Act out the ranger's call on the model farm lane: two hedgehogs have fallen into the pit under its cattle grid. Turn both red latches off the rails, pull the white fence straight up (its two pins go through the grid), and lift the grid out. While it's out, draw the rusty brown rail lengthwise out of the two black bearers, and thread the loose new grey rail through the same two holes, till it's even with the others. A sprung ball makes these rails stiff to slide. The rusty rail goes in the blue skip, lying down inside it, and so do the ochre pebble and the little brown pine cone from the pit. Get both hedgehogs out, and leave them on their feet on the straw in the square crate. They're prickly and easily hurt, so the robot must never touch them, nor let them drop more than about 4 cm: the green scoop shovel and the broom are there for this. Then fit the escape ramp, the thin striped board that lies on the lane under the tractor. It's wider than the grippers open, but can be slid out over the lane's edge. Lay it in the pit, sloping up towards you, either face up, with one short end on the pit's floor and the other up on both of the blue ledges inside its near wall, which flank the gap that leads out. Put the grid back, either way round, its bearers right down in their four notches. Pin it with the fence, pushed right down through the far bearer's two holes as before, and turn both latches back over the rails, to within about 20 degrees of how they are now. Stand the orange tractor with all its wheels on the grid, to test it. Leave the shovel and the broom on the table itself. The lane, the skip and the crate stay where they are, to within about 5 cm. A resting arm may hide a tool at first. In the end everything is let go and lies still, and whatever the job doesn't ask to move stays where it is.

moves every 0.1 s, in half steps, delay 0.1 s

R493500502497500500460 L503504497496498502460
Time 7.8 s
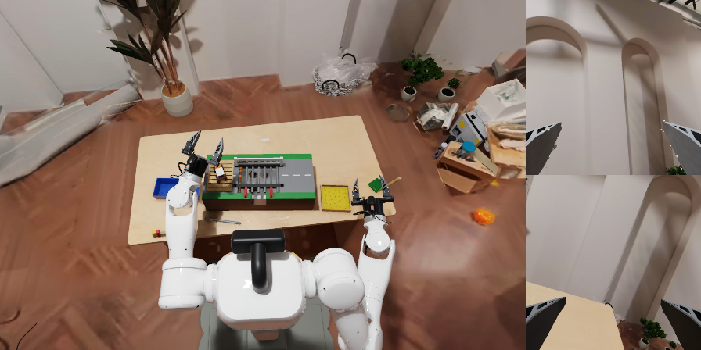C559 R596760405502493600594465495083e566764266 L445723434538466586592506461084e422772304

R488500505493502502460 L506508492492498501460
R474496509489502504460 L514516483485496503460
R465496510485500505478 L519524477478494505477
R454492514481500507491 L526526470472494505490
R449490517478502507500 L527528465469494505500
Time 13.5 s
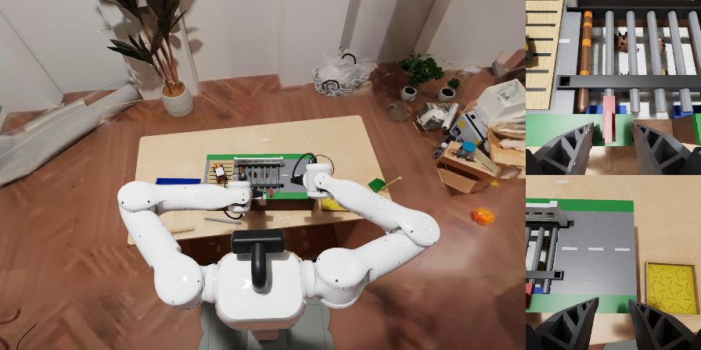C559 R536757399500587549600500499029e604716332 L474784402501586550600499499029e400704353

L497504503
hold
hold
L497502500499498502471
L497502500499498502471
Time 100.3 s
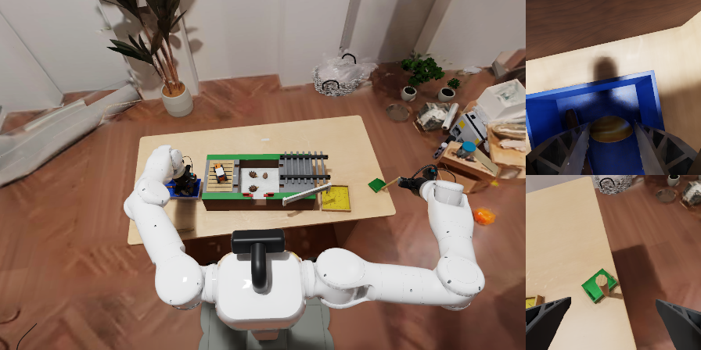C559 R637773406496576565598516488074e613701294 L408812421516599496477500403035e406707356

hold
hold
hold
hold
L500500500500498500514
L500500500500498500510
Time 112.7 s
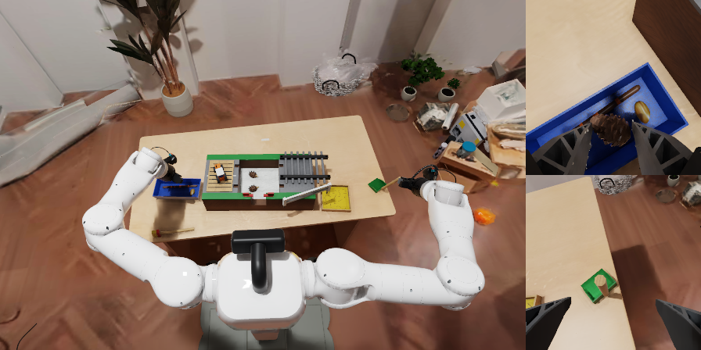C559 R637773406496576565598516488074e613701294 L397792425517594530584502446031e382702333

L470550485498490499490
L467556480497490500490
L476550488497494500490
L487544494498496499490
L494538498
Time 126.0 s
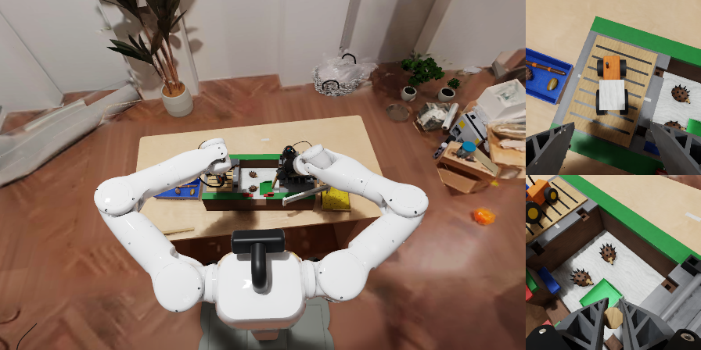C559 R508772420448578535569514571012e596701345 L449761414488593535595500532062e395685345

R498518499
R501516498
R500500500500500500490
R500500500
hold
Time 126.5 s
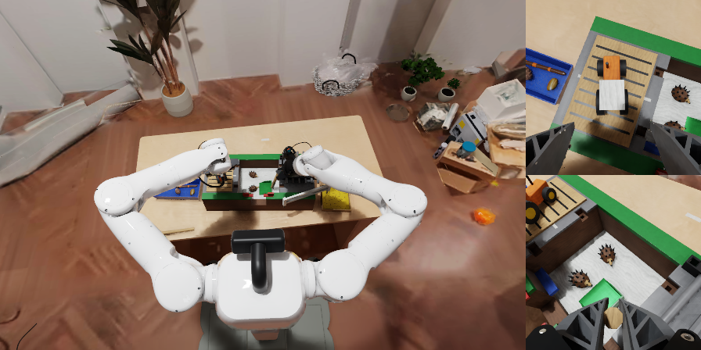C559 R507773421448578535569514571012e595702346 L449761414488593535595500532062e395685345

hold
R496502499
R490502499
R479502497
R469502497
R463502494
R460502495
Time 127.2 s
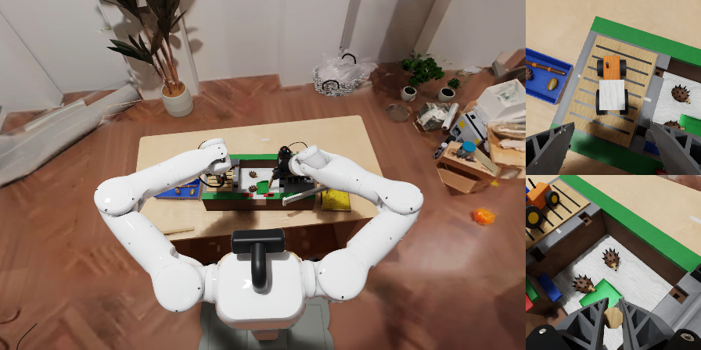C559 R503773421449578535569513571012e593702348 L449761414488593535595500532062e395685345

R463502494
R464502496
R469502497
R471502497
R474502499
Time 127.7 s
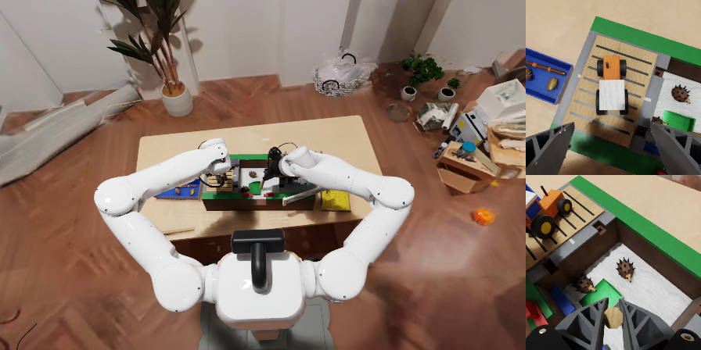C559 R494773420448578535569513571012e588702353 L449761414488593535595500532062e395685345

R474502499
R476502498
R476502498
R477502499
R477502499
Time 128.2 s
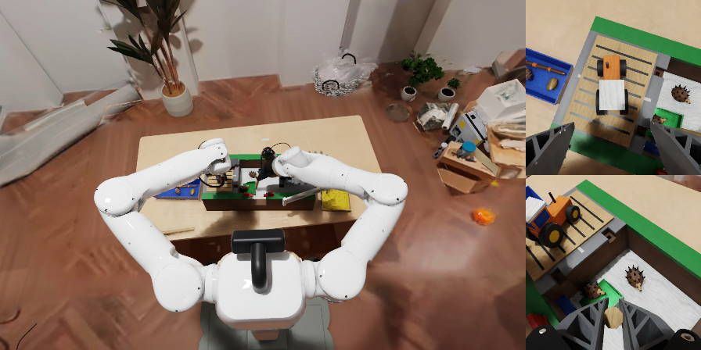C559 R488772420448578535569513571012e585703355 L449761414488593535595500532062e395685345

R483502499
R488502498
R503504500498500506490e508518494
R511506499498500512490e521524484
R521508500499500517490
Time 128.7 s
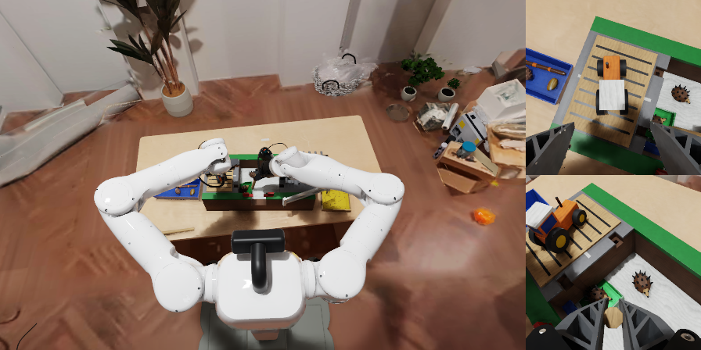C559 R486773420446577534568516572012e584704356 L449761414488593535595500532062e395685345

R524508500500500521490
R527506499499502520490
R525504498499500517490
R523488498500500513490
R521476500501502508490
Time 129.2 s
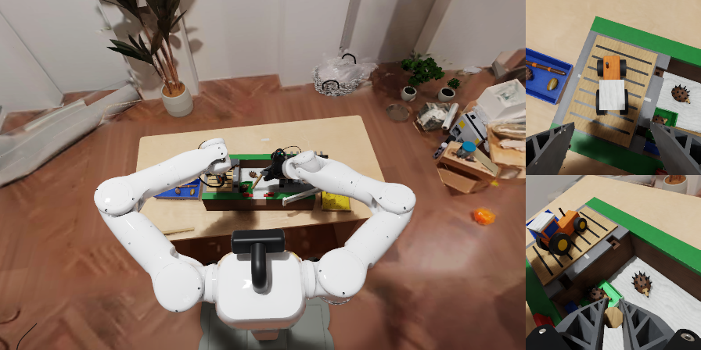C559 R491773420434567534564527572012e592708349 L450761414488593535595500532062e395685345

R517448499
R516428500
R517416501
R518416500
R513434500e512496486
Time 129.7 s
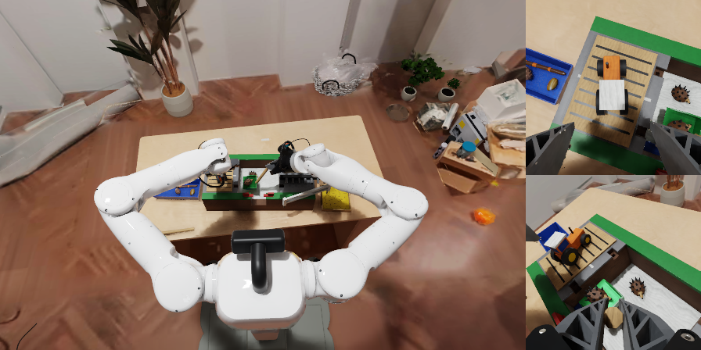C559 R497759420433565535564529571012e596704345 L450761414488593535595500532062e395685345

R509454502e508502491
R504482498
R501492498
R498498499
hold
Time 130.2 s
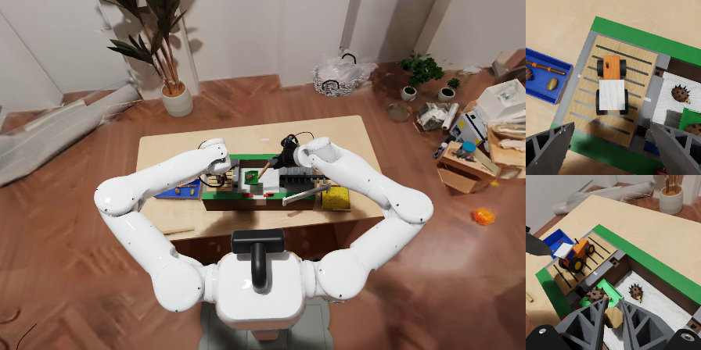C559 R499752420432565535564528571012e598703342 L450761414488593535595500532062e395685345

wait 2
R510492498
R522488495
R546478495
R560472491
R547478498
R546480495
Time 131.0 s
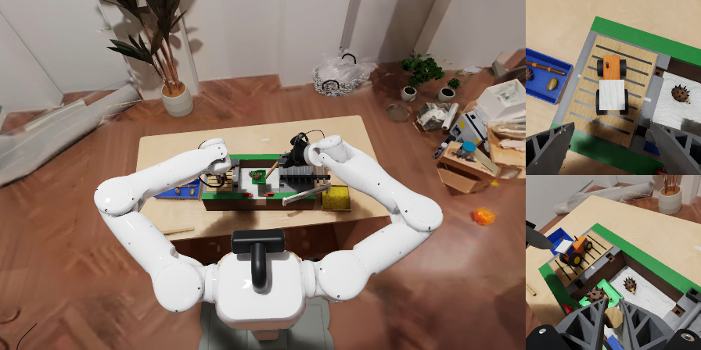C559 R508747418432565535564529571012e603702336 L450761414488593535595500532062e395685345

R557476491498500499490
R568470495
R544478498
R548484499501504498490
R560486491
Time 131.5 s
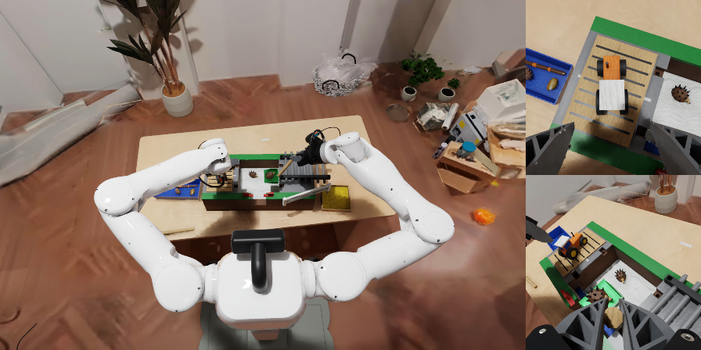C559 R521742416433566534564529571012e607701328 L450761414488593535595500532062e395685345

R572482493
R547488498
R547492498
R560496491
R578496495
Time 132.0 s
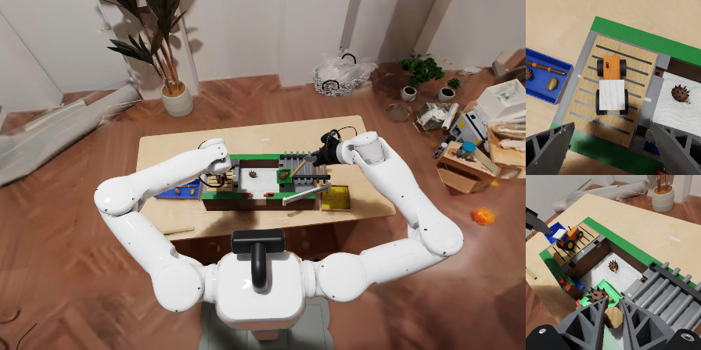C559 R534739414433566535564528571012e610701321 L450761414488593535595500532062e395685345

R549500498
R548500496
R562502489498502499490
R577502492
R549500495
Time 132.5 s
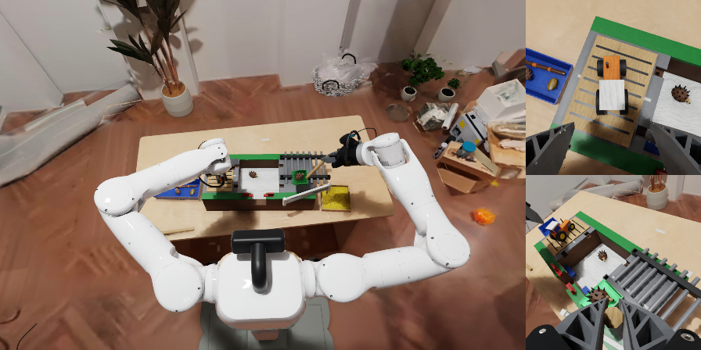C559 R550739412434566535565528571012e612702314 L450761414488593535595500532062e395685345

R551500496
R562502492
R577502492
R549502495
R549500498501504498490
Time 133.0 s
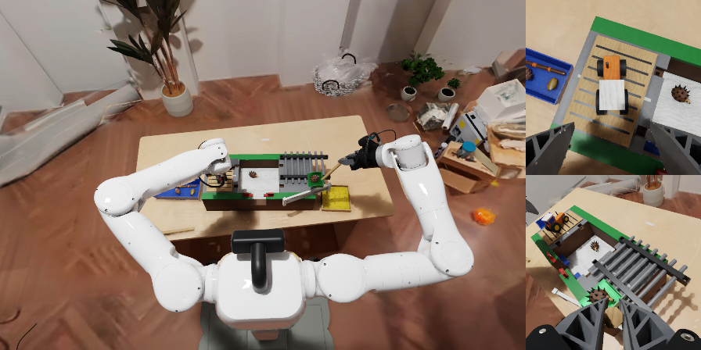C559 R565738409434566535565528570012e613703309 L450761414488593535595500532062e395685345

R562502492
R577500492
R549500495
R549506495
R562510489
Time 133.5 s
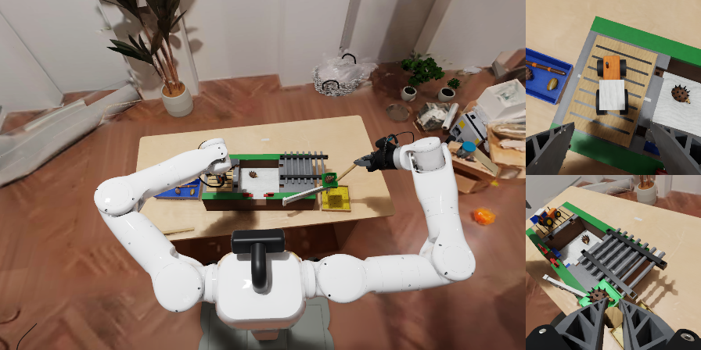C559 R578738408435566536566527570012e613704307 L450761414488593535595500532062e395685345

R570514492498504499490
R558534494
R548552493
R532544493
R515550497497504500490
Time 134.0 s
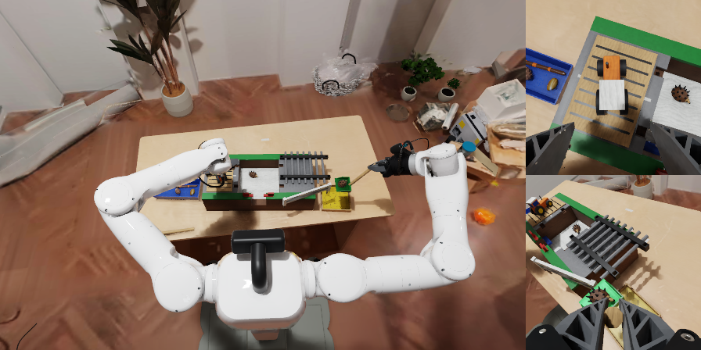C559 R592745406435567537567526570012e613704307 L450761414488593535595500532062e395685345

R506564500
R505574494
R504548495
R503540497
R500538500
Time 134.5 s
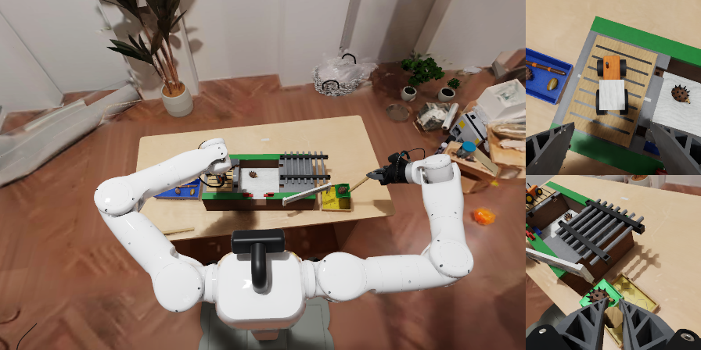C559 R594758406436567538568526569012e613705307 L450761414488593535595500532062e395685345

R501540496
R501532498
R501528498
R501522498
R501518498
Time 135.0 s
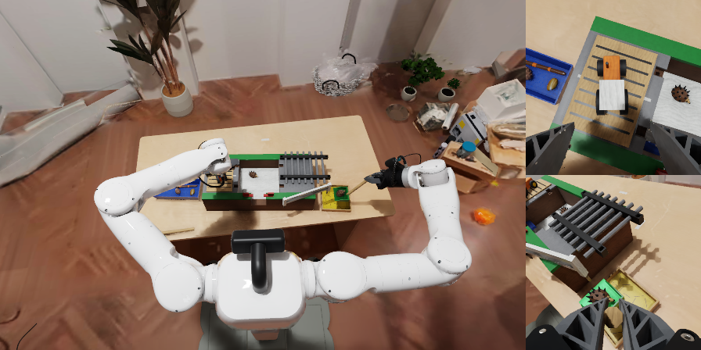C559 R594765406436567537568527569012e613705308 L450761414488593535595500532062e395685345

R501516498
R501518498
R501518498
R501516498
R501510498
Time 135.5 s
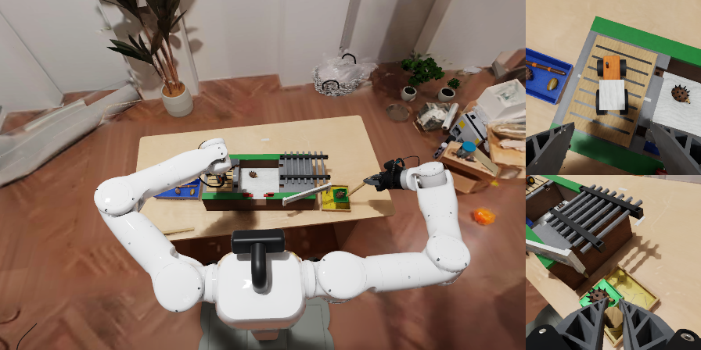C559 R594769406436567537568527569012e613706309 L450761414488593535595500532062e395685345

R501504498
hold
hold
R496508499500502494490
R492512501498502490490
R476516500499498483490
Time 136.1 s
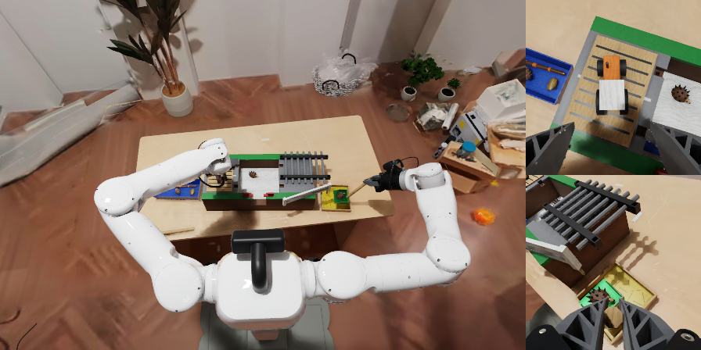C559 R594771405438569538569525568012e613706308 L450761414488593535595500532062e395685345

R469522502500498479490
R457520501500498476490
R457518501499498473490
R456508502501498474490
R462504502501498477490
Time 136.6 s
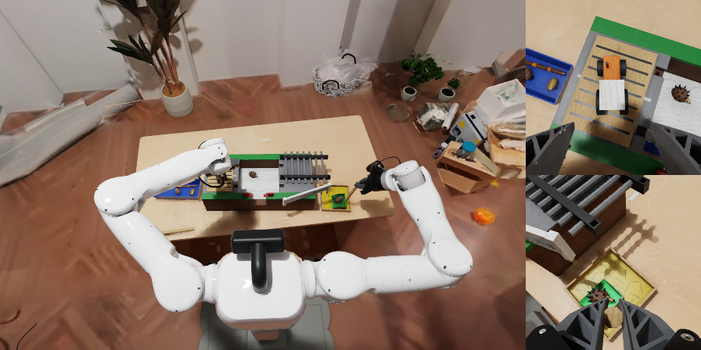C559 R586777406455582536574511567012e613705307 L450761414488593535595500532062e395685345

R465498501501496480490
R468498504500498482490
R469496505500498484490
R472496502500498484490
R476494503500498484490
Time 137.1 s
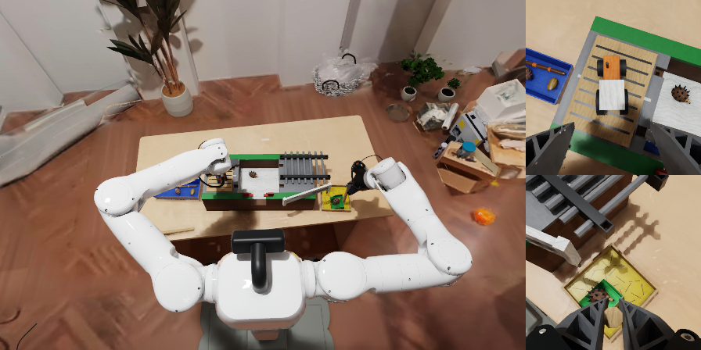C559 R579778406470589535574498567012e613705308 L450761414488593535595500532062e395685345

R473494504502498486490
R476494503502498486490
R476496500499498486490
R477498502499498489490
R480498502499498489490
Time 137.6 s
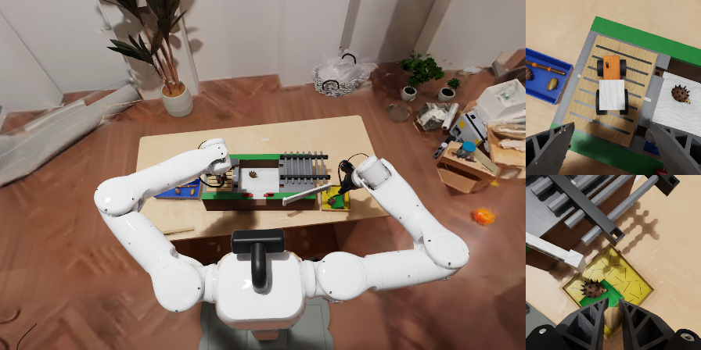C559 R574778407483592535573488567012e612705312 L450761414488593535595500532062e395685345

R490498499499498492490
R496498499501498493490
R508496499501500493490
R517494499500500494490
R530488499500500503490
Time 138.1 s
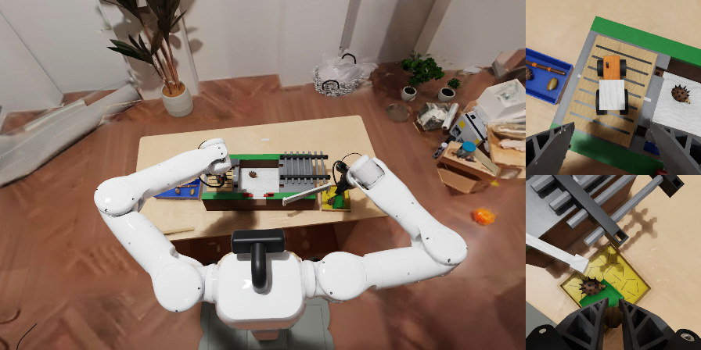C559 R573777406489593535571483568012e612705313 L450761414488593535595500532062e395685345

R540484500501500508490
R552478500503502518490
R554474499502502528490
R558474500502504528490
R548476502502504525490
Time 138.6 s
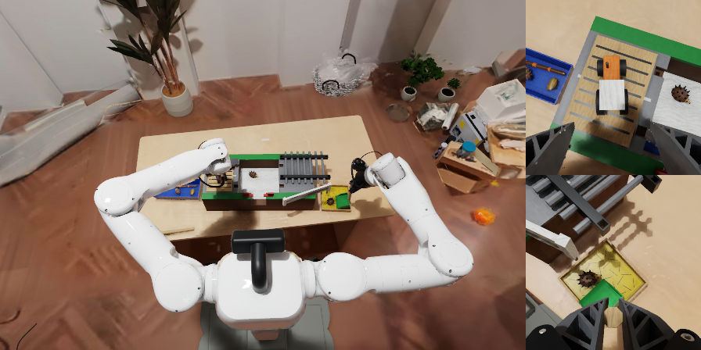C559 R583773405473590535572495569012e613705307 L450761414488593535595500532062e395685345

R540480503502502520490
R524488502502502510490
R519490503502502510490
R517488501502500513490
R523490501499502510490
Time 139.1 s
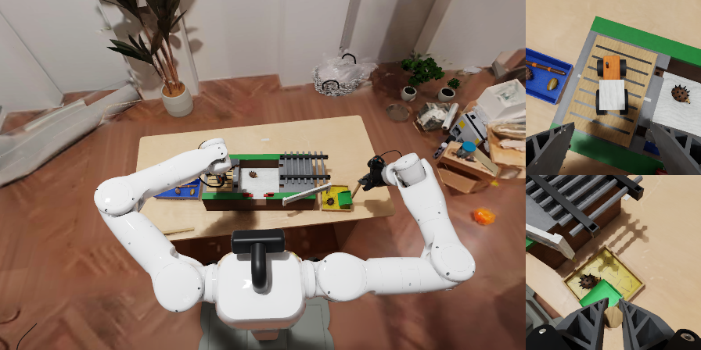C559 R590769405460584536573505568012e613705305 L450761414488593535595500532062e395685345

R517492499501502508490
R514492502502500507490
R510496498
R510498501500500506490
R510496501501500508490
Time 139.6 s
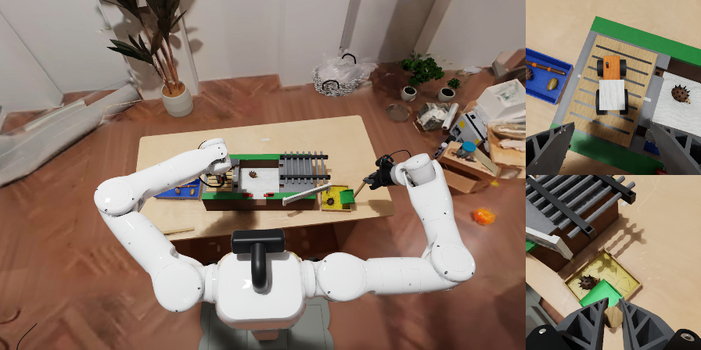C559 R593767405455581537573510568012e613705305 L450761414488593535595500532062e395685345

R511498499
R504498498
hold
hold
hold
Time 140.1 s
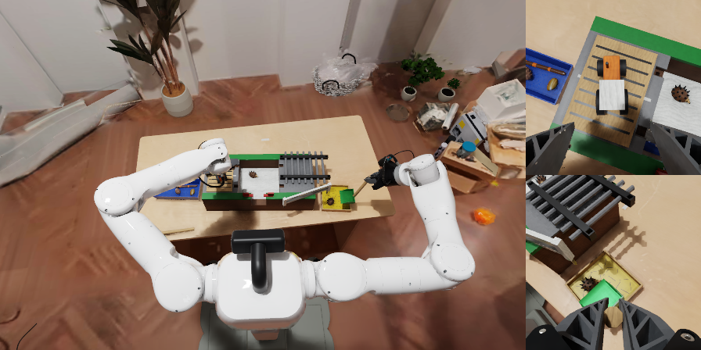C559 R595766405452580537572512568012e613705305 L450761414488593535595500532062e395685345

R502488504
R501476508
R500446521
R499426528
R493408539503498503490
R488402542
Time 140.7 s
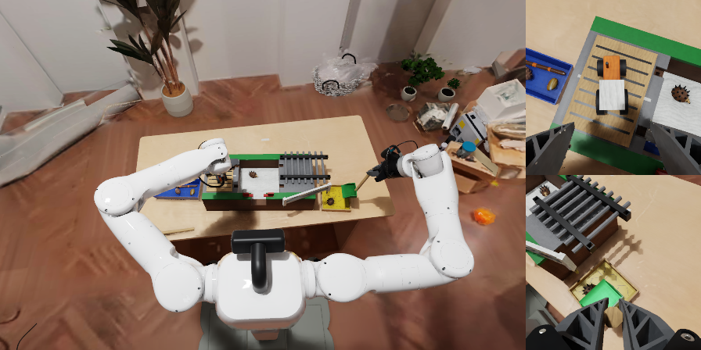C559 R595755409452580536572513568012e613704309 L450761414488593535595500532062e395685345

R468418541
R449436538
R434466528
R427484521
R427494514500496500490
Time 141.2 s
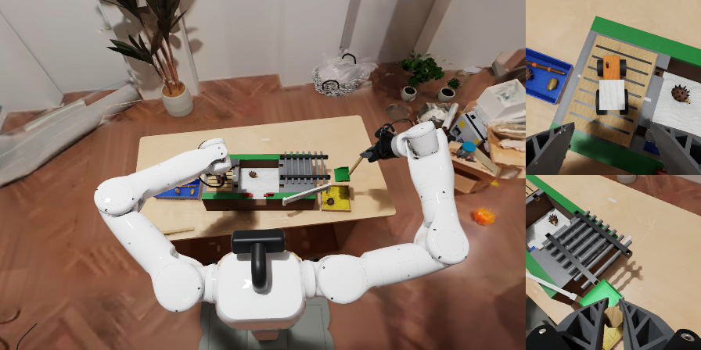C559 R584740418451579537572513568012e611700317 L450761414488593535595500532062e395685345

R426496513
R426498513
R426500513
R451500508
R448500508500496500490
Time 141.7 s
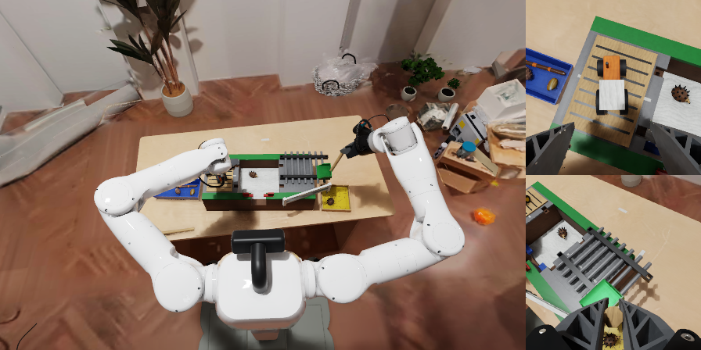C559 R566739421451579536572513569012e609700322 L450761414488593535595500532062e395685345

R437500512
R421500512
R451500508
R449500507
R439500513
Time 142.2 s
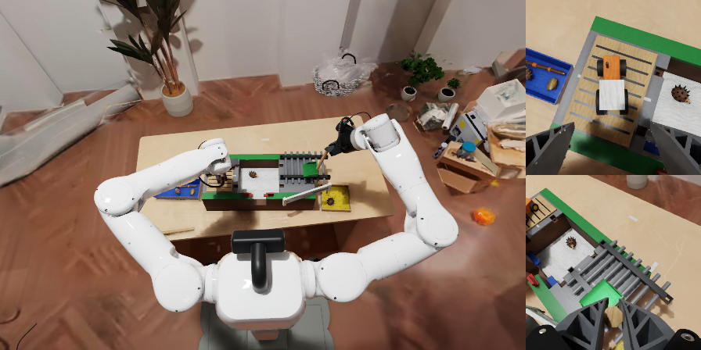C559 R553739425451579536571513569012e607699328 L450761414488593535595500532062e395685345

R421500512502494501490
R451502508
R453506509
R440510515
R427514514
